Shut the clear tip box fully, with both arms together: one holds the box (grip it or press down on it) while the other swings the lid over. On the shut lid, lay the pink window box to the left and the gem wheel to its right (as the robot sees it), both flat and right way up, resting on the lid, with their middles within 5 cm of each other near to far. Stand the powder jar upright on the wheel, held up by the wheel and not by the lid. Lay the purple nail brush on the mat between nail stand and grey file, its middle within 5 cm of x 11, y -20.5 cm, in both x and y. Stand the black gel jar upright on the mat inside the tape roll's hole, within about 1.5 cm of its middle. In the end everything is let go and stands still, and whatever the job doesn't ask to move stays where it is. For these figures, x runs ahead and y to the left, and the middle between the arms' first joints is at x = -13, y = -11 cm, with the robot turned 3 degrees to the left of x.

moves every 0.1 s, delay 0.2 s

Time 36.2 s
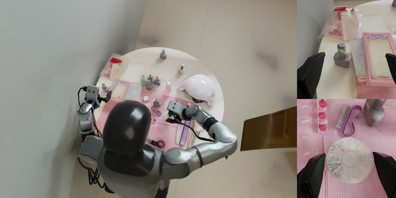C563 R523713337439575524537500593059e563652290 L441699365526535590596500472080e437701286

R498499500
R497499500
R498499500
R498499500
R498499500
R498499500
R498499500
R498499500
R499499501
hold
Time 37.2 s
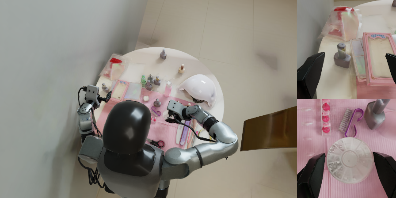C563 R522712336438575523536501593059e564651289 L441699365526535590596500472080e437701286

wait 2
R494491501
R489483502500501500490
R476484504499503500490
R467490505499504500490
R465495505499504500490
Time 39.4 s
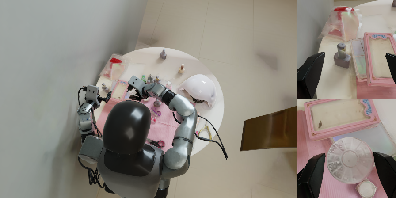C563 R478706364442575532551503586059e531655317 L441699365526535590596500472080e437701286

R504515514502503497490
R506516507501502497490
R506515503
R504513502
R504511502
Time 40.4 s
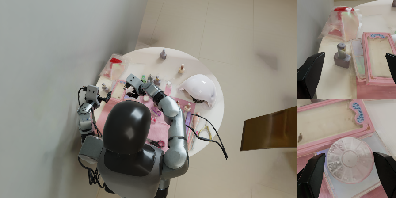C563 R474712371441572537554502584059e521661317 L441699365526535590596500472080e437701286

R509517495498500495490
R509517495497500495490
R508516494497500494490
R509515494497501494514
R509516493497500494512
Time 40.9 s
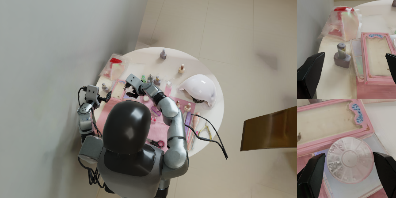C563 R473713372439570538554502584059e520662317 L441699365526535590596500472080e437701286

R508515494497500494509
R502503500
R503503500
R504503500
R504503500
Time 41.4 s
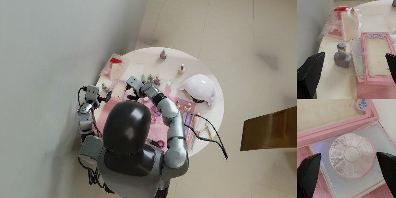C563 R475716370442573536555502584070e519662316 L441699365526535590596500472080e437701286

R504503500
R504503500500499497500
R504503500
R503503500
R503503500
R503503500
R503503499
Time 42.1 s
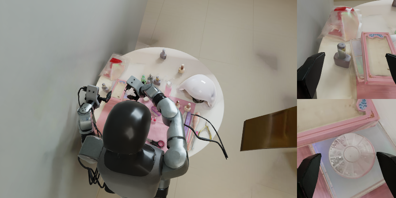C563 R475716370442574535554502584070e519662316 L441699365526535590596500472080e437701286

R503503499
R503503499
R503503499
R503503499
R503503499
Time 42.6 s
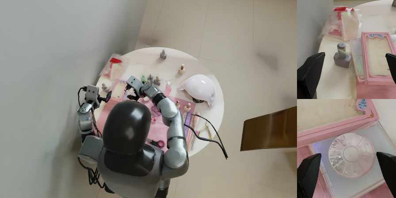C563 R475716370442574535554502584070e519662317 L441699365526535590596500472080e437701286

R503503499
R503503499
R503503499
R503503499
R503503499
R502503499
R502503499
R503503499
R502503499
R502503499
R502503499
R502503499
R503492498 L506501499499504502473
R504481498 L512502499497508504473
R509476490500493495511 L521505499495513507486
R513478481500487492511 L527507499493515508500
R521485475499483489506 L530508499492517509500
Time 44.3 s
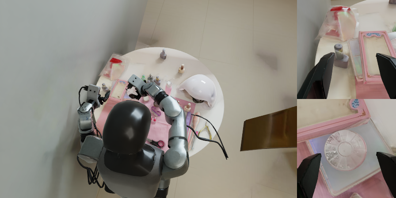C563 R478713370445575536554500584072e523659317 L444699365530537588594503466054e435700287

R523491471499481487500 L530509498491517510500
R524494472499481487500 L529510498491517510500
R525495473499481487500 L529510498491517510500
R526495473499481487500 L528510498491517510500
R527494475500481487500 L528510497491517510500
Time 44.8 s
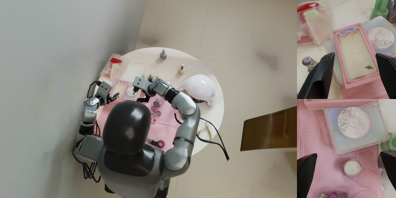C563 R489706361450584523534494594080e535650316 L456702364545552573581512442053e429695295

R527494475500481487500 L528510497491517510500
R527495475500481487500 L528510497491517510500
R528495475500481487500 L527510497491516511500
R528495475500481487500 L526510497491516511500
R528494476500481487500 L526510497491516511500
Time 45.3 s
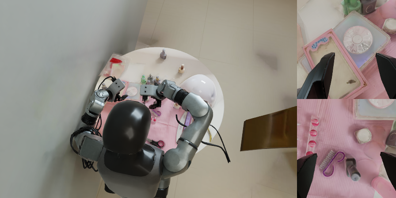C563 R502703350462592510506492599080e543641311 L468705364552567553560515422053e428689307

R528494476500481487500 L525509498491517510500
R529495476500481487500 L525509498491517510500
R530495476500481487500 L525508499492516511500
R530495476500481487500 L525508499492516511500
R528496477500482487500 L524507499492516510500
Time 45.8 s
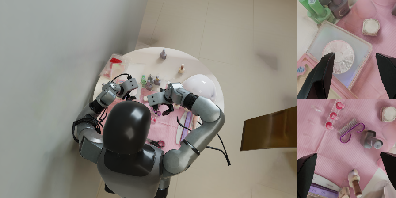C563 R514699341476597503481493598080e549635306 L479708363552579532538513408053e432681318

R519498484499487491500 L515505501495510507500
R516500487499489492500 L513503502497508506500
R515500488500490493500 L513500503497508505500
R516500489500491493500 L514498505498509505500
R513500490500492494500 L510499505498507505500
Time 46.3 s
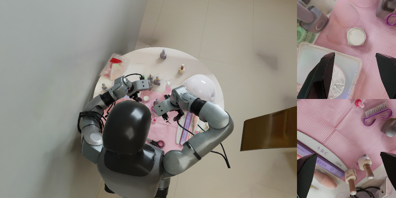C563 R525697332492600499458498591080e554632299 L489712362544589511515505401053e441674325

R509504494500495496500 L509498504499505503500
R505507496500496497500 L507496504500503502500
R503509498500498498500 L507495505501503501500
R503510498500498498500 L508494505501503501500
R504511498 L508494505501503501500
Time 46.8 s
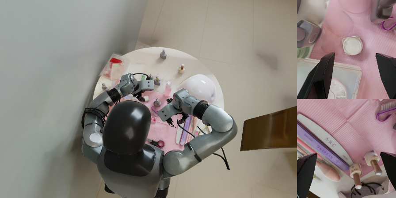C563 R529697329499600498450501587080e555631296 L492713361539592502505500400053e447671328

R504510498 L508494505501503501500
R503507498 L505493505
R502504499 L504493505
R501503499 L503492505
R501503499 L503492506
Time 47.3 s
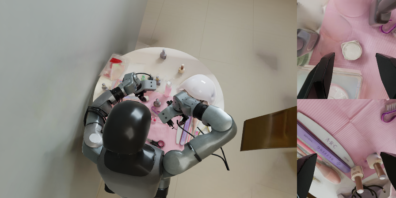C563 R530700329500600498449501586080e555632297 L494714361537593499501498400053e450670329

R502503499 L503492505
R502503499 L503492506
R502503499 L504492505
R501503499 L503492505
R501502500 L504492505
R501501500 L504492505
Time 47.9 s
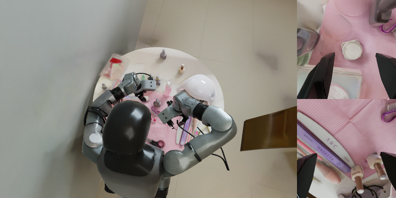C563 R530700328500600498449501586080e556632297 L494714361537593499501498400053e450670329

L503492505
L504492505
L504491505
L504492505
L503492505
L503492505
L504492505
L504492505
L503492505
L503492505
L504492505
L504492505
L503492505
L503492505
L504492505
L504499504502501499500
L504505504
L503506504
L502506504
L503504504
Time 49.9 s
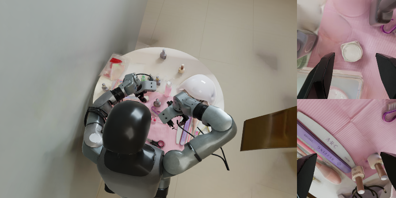C563 R531701328500600498449501586080e556632297 L495716361537593498500498400053e451671328

L503504504
L503503504
L503503504
L504502504
L503501504
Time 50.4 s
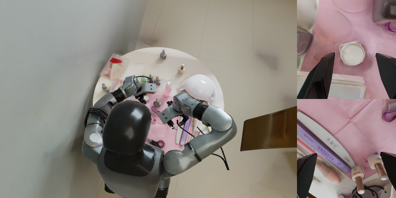C563 R531701328500600498449501586080e556632297 L494720361537593498499498400053e451673328

L503498504
L503496504
L503496504
L503496504
L503496504
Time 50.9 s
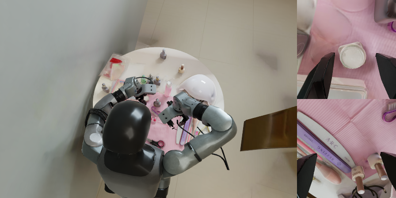C563 R531701328500600498449501586080e556632297 L495722361537593499499499400053e451674327

L502496503
L502496503
L502496503
L502496503
L502496503
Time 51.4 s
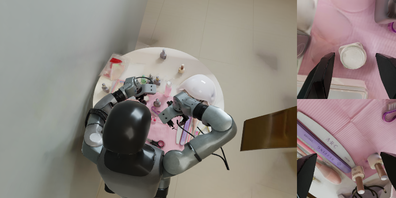C563 R531701328500600498449501586080e556632297 L495722361537593499499499400053e451674327

L502496503
L502496503
L502496503
L502497502
L502497502
L502497502
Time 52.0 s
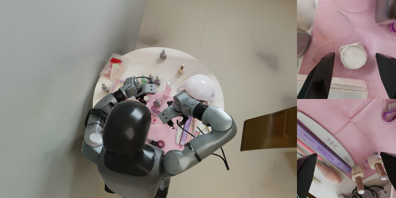C563 R531701328500600498449501586080e556632297 L495722361537593499500499400053e451674327

L502497502
L502497502
L502497502
L501497502
L501498502
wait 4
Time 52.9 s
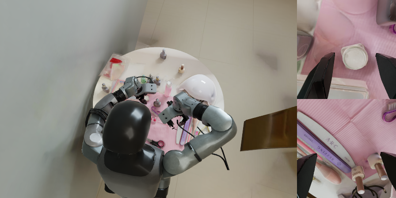C563 R531701328500600498449501586080e556632297 L495721362538593500500500400053e452674327

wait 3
L500501500
L500503500
L499504500
L499504499
L499503499500501501460
L499503498500500501460
L499503498500500501463
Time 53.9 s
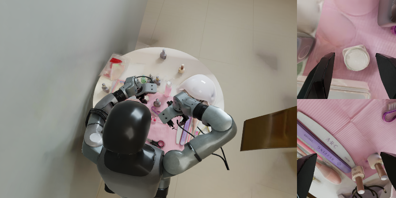C563 R531701328500600498449501586080e556632297 L495721362538592500499501400046e452674327

L499503498499500500470
L498504498499500500470
L498504498499500500470
L498495498
L498487498
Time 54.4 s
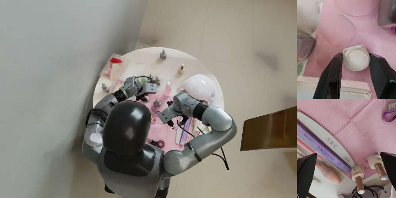C563 R531701328500600498449501586080e556632297 L496721362538592501499501400032e452673327

L498474498
L500465499
L500476498
L500491497
L499500498
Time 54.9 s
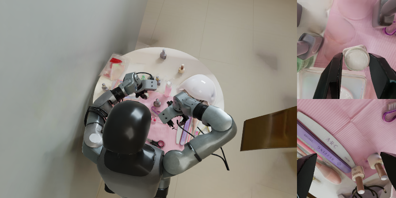C563 R531701328500600498449501586080e556632297 L495712363538593501499502400032e451670329

hold
hold
hold
hold
L489494504
